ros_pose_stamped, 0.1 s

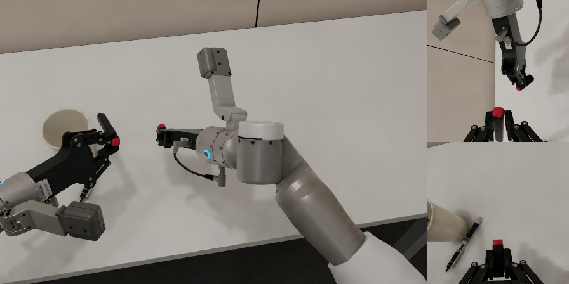R 549 20 106, 55 51 -66, 26 -86 -45, 13. L 489 103 189, 65 -71 -27, -48 -10 -87, 15. Camera 78 -19 860, 51 -5 -86, -8 -100 0
right_pose: {position: {x: 0.5486, y: 0.0205, z: 0.1058}, orientation: {x: -0.909, y: -0.051, z: -0.319, w: 0.264}}
right_gripper: {position: 0.0128}
left_pose: {position: {x: 0.4890, y: 0.1031, z: 0.1888}, orientation: {x: -0.440, y: 0.664, z: -0.598, w: 0.091}}
left_gripper: {position: 0.0149}

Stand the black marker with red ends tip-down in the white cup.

right_pose: {position: {x: 0.5549, y: 0.0192, z: 0.0966}, orientation: {x: -0.910, y: -0.085, z: -0.320, w: 0.251}}
right_gripper: {position: 0.0000}
left_pose: {position: {x: 0.5190, y: 0.1216, z: 0.2086}, orientation: {x: -0.481, y: 0.638, z: -0.597, w: 0.071}}
left_gripper: {position: 0.0000}
